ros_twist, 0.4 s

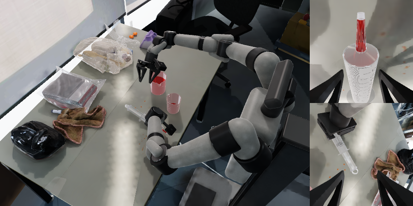R 524 -127 236, -6 66 -75, 54 65 53, 54. L 437 -45 23, 26 -15 -95, 17 98 -11, 56. Camera 72 598 1168, 30 -53 -79, -88 -47 -1

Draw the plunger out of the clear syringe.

right_twist: {linear: {x: 0.000, y: 0.000, z: 0.000}, angular: {x: 0.00, y: 0.00, z: 0.00}}
right_gripper: {position: 0.055}
left_twist: {linear: {x: -0.041, y: 0.015, z: 0.131}, angular: {x: 0.00, y: 0.01, z: 0.00}}
left_gripper: {position: 0.057}
